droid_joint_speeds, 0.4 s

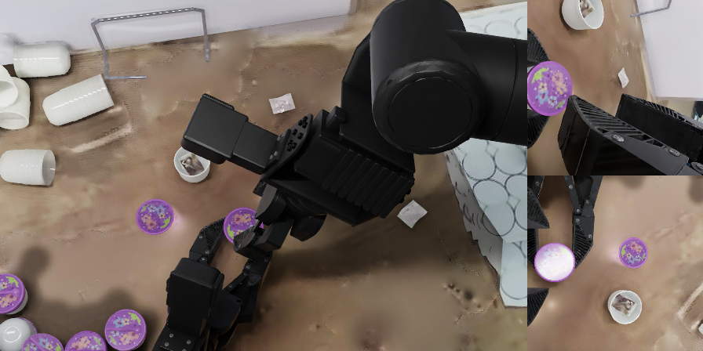R joints -69 -29 79 -100 -100 68 -34, 411 18 101, 18 29 -94, 85 -53 0, 57. L joints -32 47 -88 -104 50 -6 34, 414 36 22, 77 -47 -43, -52 -85 0, 44. Camera 157 61 828, 38 -8 -92, -19 -98 0

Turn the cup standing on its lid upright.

[-0.02, 0.08, 0.01, 0.09, 0.02, 0.00, 0.02, 0.46, 0.02, -0.03, 0.00, 0.06, -0.04, -0.05, 0.00, 0.62]
